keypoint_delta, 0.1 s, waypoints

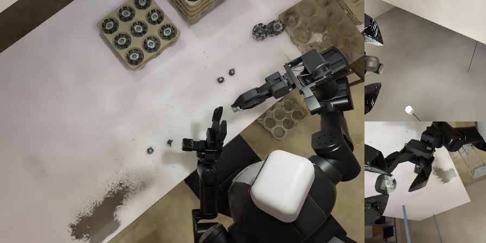R 194 706 132, -79 47 -39, -54 -83 10, 35. L 146 735 108, 10 -80 60, 4 -60 -80, 64. Camera 1141, 0 99 11, 100 0 0

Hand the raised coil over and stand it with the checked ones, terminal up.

R493529512516446435548511437 L500501500499502503500497496
